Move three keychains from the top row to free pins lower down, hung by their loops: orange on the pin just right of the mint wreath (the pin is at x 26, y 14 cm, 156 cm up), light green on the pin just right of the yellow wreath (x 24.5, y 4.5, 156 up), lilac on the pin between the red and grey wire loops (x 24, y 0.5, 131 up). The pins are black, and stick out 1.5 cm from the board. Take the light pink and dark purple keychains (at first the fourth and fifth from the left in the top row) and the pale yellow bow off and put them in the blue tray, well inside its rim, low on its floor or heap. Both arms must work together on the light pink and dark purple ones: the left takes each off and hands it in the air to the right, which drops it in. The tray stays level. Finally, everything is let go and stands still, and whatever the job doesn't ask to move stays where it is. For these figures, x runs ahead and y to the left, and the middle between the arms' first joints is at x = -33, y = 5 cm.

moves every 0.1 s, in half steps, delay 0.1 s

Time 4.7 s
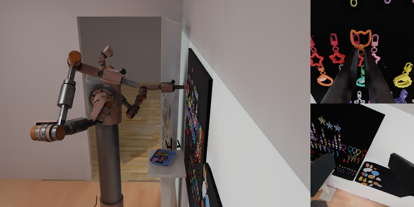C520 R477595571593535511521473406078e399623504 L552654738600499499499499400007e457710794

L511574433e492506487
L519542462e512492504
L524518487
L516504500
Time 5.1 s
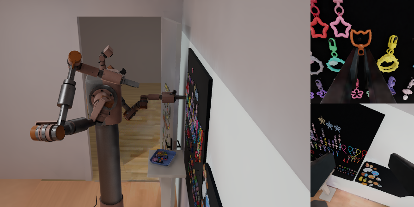C520 R477595571593535511521473406078e399623504 L555664728600500498498499400007e455712791

L506502501
hold
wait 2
L508502501
L516504502
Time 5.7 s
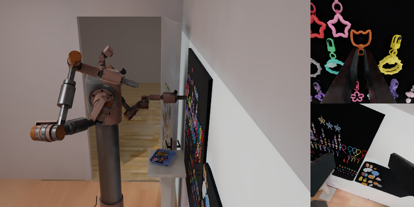C520 R477595571593535511521473406078e399623504 L556664728600500498498499400007e455712791

L520506503
L518506500
L514506500e514488514
L512506502e514486516
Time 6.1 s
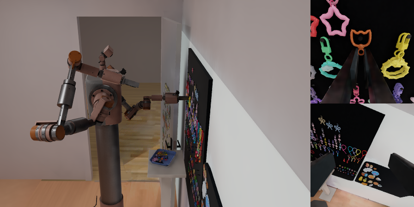C520 R477595571593535511521473406078e399623504 L559665728600500498498498400007e456711792

L508504501
hold
hold
hold
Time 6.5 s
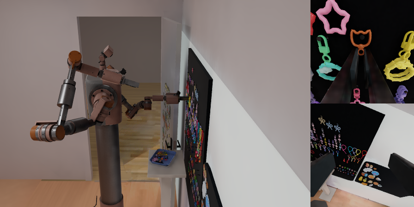C520 R477595571593535511521473406078e399623504 L560666729600501498498499400007e458710794

hold
L500500500500500500514
L500500500500500500512
hold
hold
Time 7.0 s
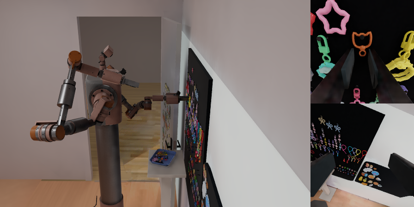C520 R477595571593535511521473406078e399623504 L560666729600500498498499400020e458710794

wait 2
L488500500
L478500499
L463482507
L453466518
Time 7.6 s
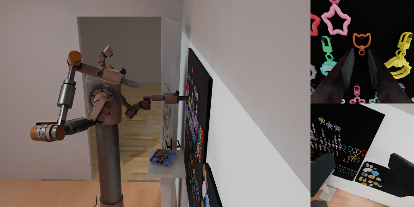C520 R477595571593535511521473406078e399623504 L557664729600500498498500400020e458709794

L461430533e522480517
L476404545e544462518
L493388552
L505390551
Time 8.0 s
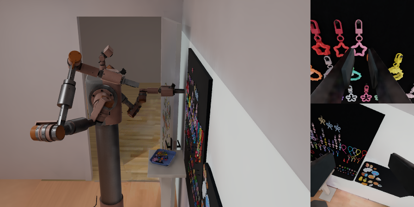C520 R477595571593535511521473406078e399623504 L551649737600501498498500400019e463704797

L515404542
L520420535
L528456518
L535484507
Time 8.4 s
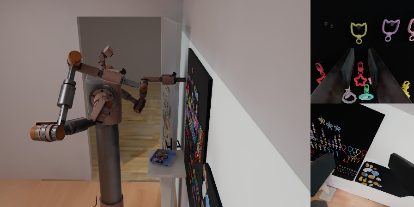C520 R477595571593535511521473406078e399623504 L555632745600500498498499400019e471696798

L532500500
L524502501e506488513
L512500502e505490511
hold
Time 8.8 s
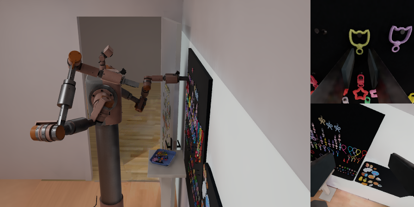C520 R477595571593535511521473406078e399623504 L560633744600500498498499400019e473694799

hold
hold
L500500500500500500480
L500500500500500500480
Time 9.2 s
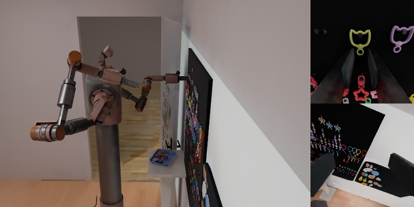C520 R477595571593535511521473406078e399623504 L560633744600500498498499400007e473694799

L500500500500500500493
L500500500500500500493
L498500500500500500493
L498496500
L498492500
L486492500
L476494499
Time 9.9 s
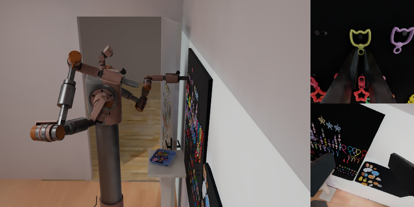C520 R477595571593535511521473406078e399623504 L559632745600501499499499400007e473694799

L464514483
L456534466
L466560435
L479572413
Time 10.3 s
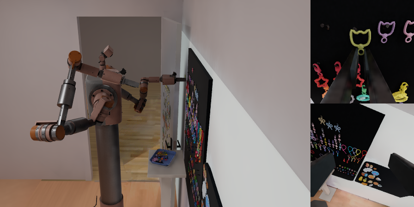C520 R477595571593535511521473406078e399623504 L552637739600499499499499400007e472697795

L491580400e490518456
L495578400e497508459
L499576401
L501576401
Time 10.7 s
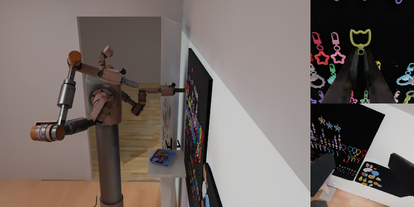C520 R477595571593535511521473406078e399623504 L551653719600500499499499400007e469700786

L505562416
L511550429e517482466
L519528460e527472491
L526512489
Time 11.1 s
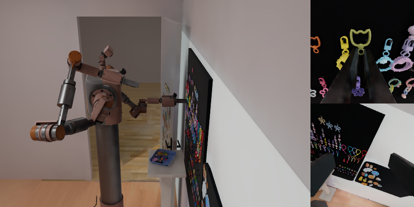C520 R477595571593535511521473406078e399623504 L553664704600501498498499400007e469701779

L516502500
L504502501
hold
hold
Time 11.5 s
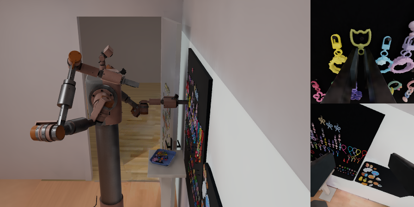C520 R477595571593535511521473406078e399623504 L555664704600501498498499400007e471699779

L510502499
L519504496
L520506499
L518506500e519478509
L514506500e521476511
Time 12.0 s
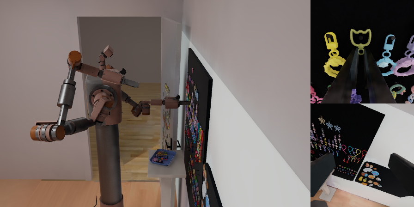C520 R477595571593535511521473406078e399623504 L559665704600501498498498400007e472698780

L512504500
L506502501
hold
hold
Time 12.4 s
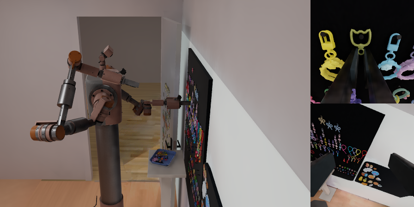C520 R477595571593535511521473406078e399623504 L560666704600501498498499400007e474695781

hold
L500500498500500500514
L500500500500500500512
hold
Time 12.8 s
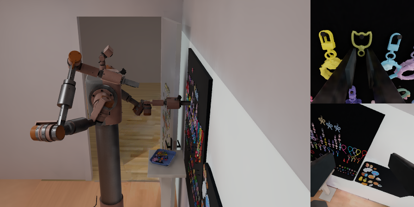C520 R477595571593535511521473406078e399623504 L560666704600501498498499400020e474695781

hold
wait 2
L490500499
L478500501
L464486511
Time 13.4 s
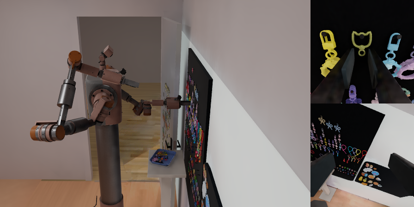C520 R477595571593535511521473406078e399623504 L559665704600500498498499400019e474695782

L457474523e508490517
L462448543e518476533
L470426561
L485414571
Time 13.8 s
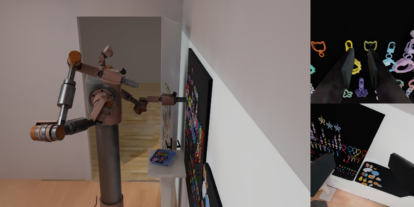C520 R477595571593535511521473406078e399623504 L551657712600501498498500400019e476692787

L498412574
L509412574e528450548
L513414572e528446548
L516426561
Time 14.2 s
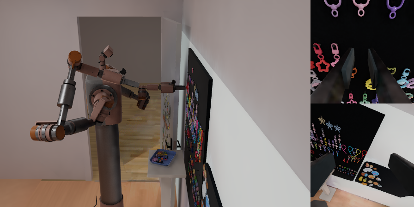C520 R477595571593535511521473406078e399623504 L552640726600501498498500400019e480685795

L520440549
L529468526
L537488509
L532500502
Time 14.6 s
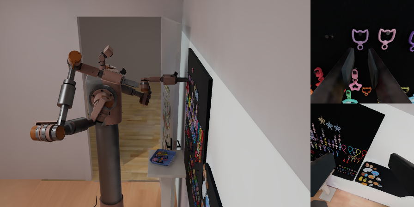C520 R477595571593535511521473406078e399623504 L557632732600501498498499400019e483680800

L524500503
L512498502
hold
hold
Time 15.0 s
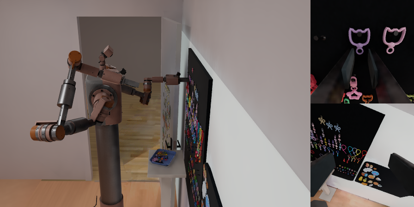C520 R477595571593535511521473406078e399623504 L560632732600501498498500400019e483679801

hold
L500500500500498500480
L500500500500498500480
L500500500500500500493
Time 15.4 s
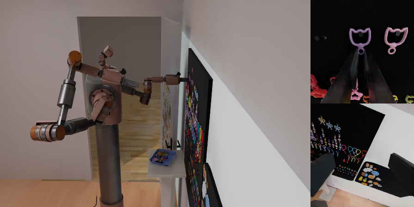C520 R477595571593535511521473406078e399623504 L560632733600501499499499400007e483679801

L500500500500500500493
L500500500500500500493
L498496500
L498492500
L488494500
L476494501
L463520491
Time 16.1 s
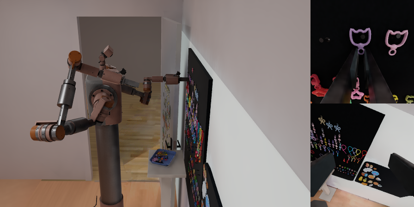C520 R477595571593535511521473406078e399623504 L558631733600501499499499400007e482680800

L454546482
L460584469
L467606459
L482620453
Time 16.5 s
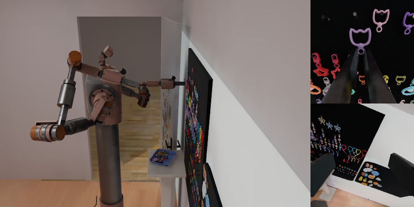C520 R477595571593535511521473406078e399623504 L550644728600500499499499400007e478687798

L494622451
L498622451
L498622451
L498620451
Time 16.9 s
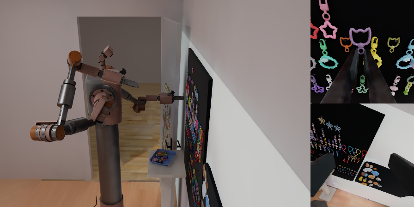C520 R477595571593535511521473406078e399623504 L549668718600500499499498400007e471698795

L498620453
L496620451
L496620451e482520467
L498620451e487516462
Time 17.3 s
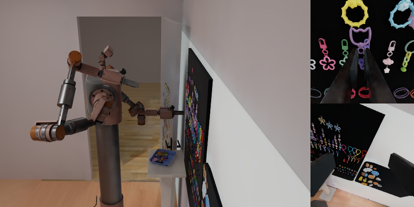C520 R477595571593535511521473406078e399623504 L549693708600500499499498400007e465704789

L498618451
L500618452
L504616452
L518596458
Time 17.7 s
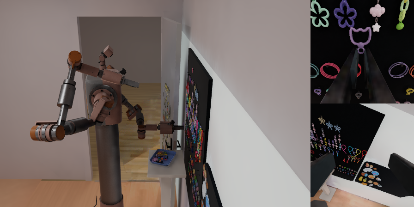C520 R477595571593535511521473406078e399623504 L550717699600500499499498400007e462707781

L527576465
L529542482
L527518493
L516504500
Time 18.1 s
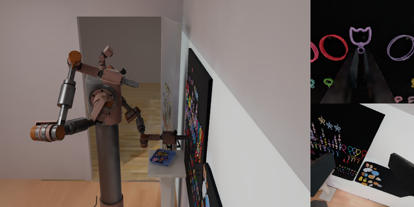C520 R477595571593535511521473406078e399623504 L555728694600501499499499400007e460708773

L506500501
hold
hold
L509502495
L517504492
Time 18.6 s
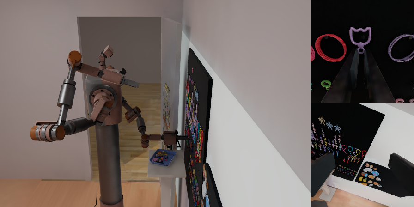C520 R477595571593535511521473406078e399623504 L556728694600501499499499400007e461708772

L519504494
L518506498
L514506500
L512506500
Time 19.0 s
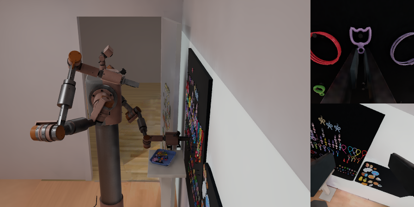C520 R477595571593535511521473406078e399623504 L560729694600501499499499400007e462707770

L506502499
hold
hold
hold
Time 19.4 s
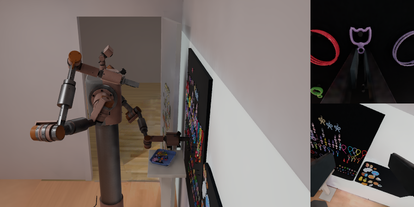C520 R477595571593535511521473406078e398622504 L560729694600501499499499400007e462707770

R518484520502502498460 L500502500500500500514
R535466539505502495460 L500500500500500500512
R558452562507504491460 L490502501500500500505
R574446580509506489476 L478502495
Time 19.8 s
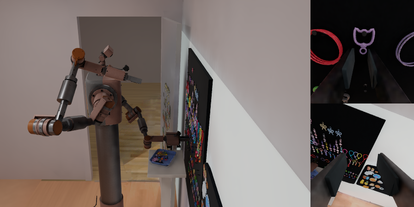C520 R484588579595530511519477405029e394611509 L560729694600500500500499400019e461707771

R581454591505506493490 L463478503
R584462596503506494500 L454456512
R586476600503506494500 L450426526
R587490604503506494500 L449404532
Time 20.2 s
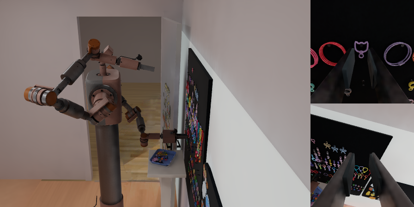C520 R501579598597523509513482402020e390585525 L551720695600500499499500400019e462707776

R587508604503504492500 L467388536
R585518604503504492500 L487382539e535470545
R582534601501504494500 L499378540e543460540
R582544601501504494500 L501376536
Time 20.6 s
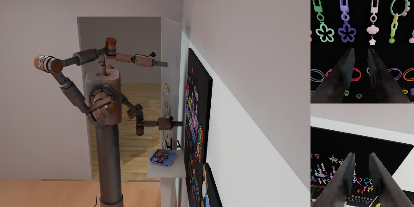C520 R518581620598517506509488401020e393560553 L546697703600501499499500400019e466704785

R580558597501504494500 L503376537
R576566595499504492500e557440695 L503376537
R571580588499504492500e581458684 L503376539
R568590585501504492500 L503376539
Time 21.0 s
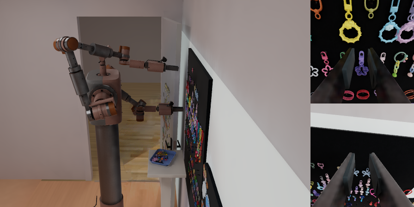C520 R534593638599510504504494400020e406547589 L547672710600501499499500400019e473695789

R563602577503506490500 L501376536e545440514
R557608570504506488500e681506624 L501374536e547432510
R554594553501504490500e712514560 L508374535
R551582541507504495500 L513378536
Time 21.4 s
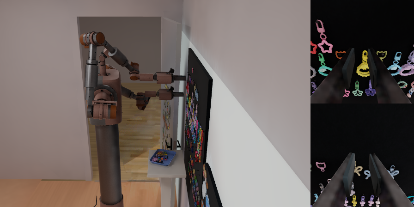C520 R546611652600501500500497400020e432546614 L548648718600501499499500400019e481684792

R540546521 L524400531
R531520510e587516479 L531418524
R516502500e570508459 L531456512
R506504497 L528484504e510474513
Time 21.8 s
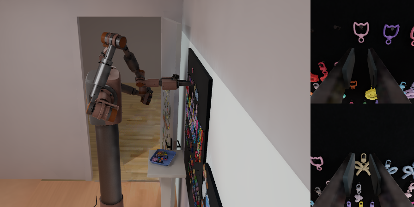C520 R553617654600500498498500400020e454549615 L554631723600500499499499400019e486675793

L516500500e507484511
Re515502490 L506498503
Re515502490
hold
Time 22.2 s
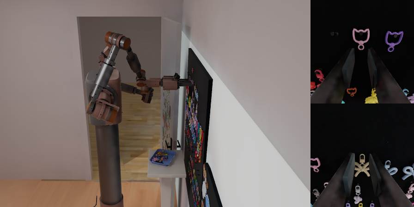C520 R553617655600500498498500400020e458550612 L555632723600501499499499400019e487673794

hold
hold
R520504499
R542506499
R539506497e567520466
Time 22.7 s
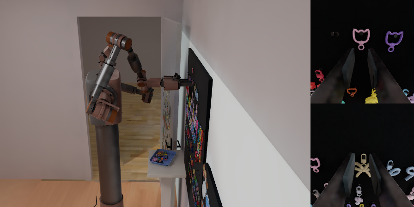C520 R556618655600500499499500400020e462551611 L555632723600500499499499400019e487673794

R527502497e570522455
R512504500
R504502501
hold
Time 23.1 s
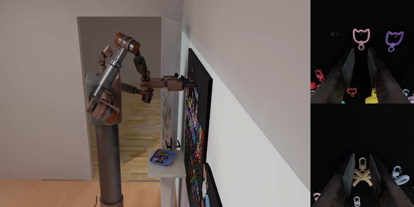C520 R560618655600501499499500400020e470554606 L555632723600500499499499400019e487673794

hold
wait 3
R500500500500500500487
R500500500500500500487
hold
